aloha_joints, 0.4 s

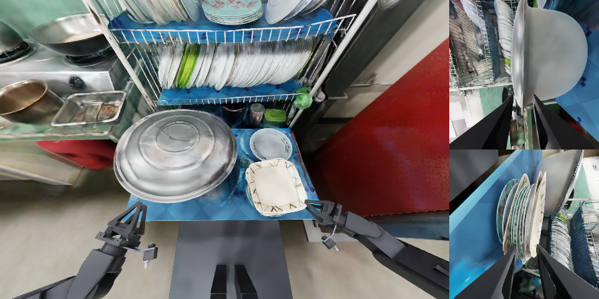R joints 24 55 37 -79 60 -42 -23, 292 -296 92, 54 77 -34, 20 28 94, 34. L joints -37 -64 -47 109 -78 44 -49, 266 277 224, 96 -25 -14, -13 7 -99, 33. Torso joints 120. Base. Camera 218 25 654, 50 0 -87, 0 -100 0
[-0.638, -1.121, -0.824, 1.908, -1.356, 0.761, -0.854, 0.33, 0.420, 0.966, 0.637, -1.372, 1.045, -0.727, -0.405, 0.34, 0.120, 0.000, 0.000, 0.000]

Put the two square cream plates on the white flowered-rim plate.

[-0.679, -1.128, -0.824, 1.899, -1.401, 0.798, -0.891, 0.34, 0.413, 0.963, 0.638, -1.378, 1.047, -0.718, -0.402, 0.34, 0.120, 0.000, 0.000, 0.000]
